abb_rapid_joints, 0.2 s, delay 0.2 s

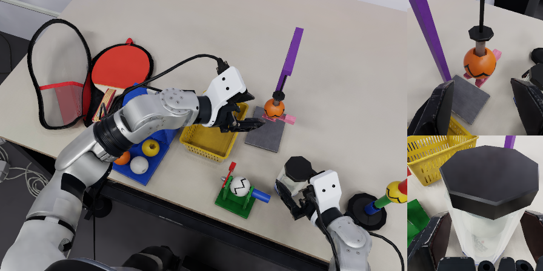R joints -27 -44 19 21 33 14 42, 373 -120 58, 60 72 -35, 76 -65 -2, 63. L joints -66 35 -34 18 -56 47 -13, 417 0 174, 62 -68 -39, -74 -67 1, 54. Camera 74 -59 687, 43 21 -88, 44 -90 0
T_ROB_R: MoveAbsJ [-26.9,-43.6,19.4,20.9,33.2,14.3,42.2], vmax, fine, tool0;
T_ROB_R: g_MoveTo 63.0;
T_ROB_L: MoveAbsJ [-65.6,34.6,-34.5,17.9,-56.5,47.2,-12.7], vmax, fine, tool0;
T_ROB_L: g_MoveTo 53.9;

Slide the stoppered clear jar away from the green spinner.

T_ROB_R: MoveAbsJ [-27.1,-43.3,19.7,21.3,32.7,13.8,42.5], vmax, fine, tool0;
T_ROB_R: g_MoveTo 40.8;
T_ROB_L: MoveAbsJ [-65.6,34.6,-34.3,18.1,-56.5,47.1,-12.7], vmax, fine, tool0;
T_ROB_L: g_MoveTo 53.7;
